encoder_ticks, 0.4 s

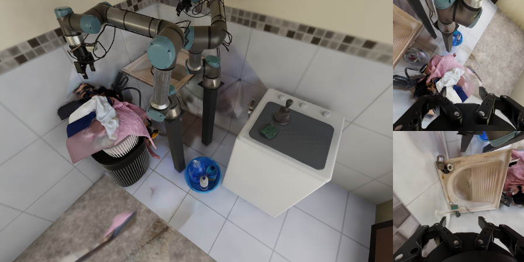R joints 46 -127 110 -96 -70 -42, 379 -287 428, 49 0 -87, -3 100 -1, 88. L joints 116 -104 97 -81 -82 -16, 265 549 365, -9 12 -99, -66 74 15, 87. Camera -784 774 1001, 42 -44 -79, -72 -69 0
2568,608,3301,958,1252,1571,88,3367,863,3149,1125,1119,1869,87

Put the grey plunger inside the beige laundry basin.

2568,608,3301,958,1252,1571,88,3629,995,3064,1250,1125,1873,87
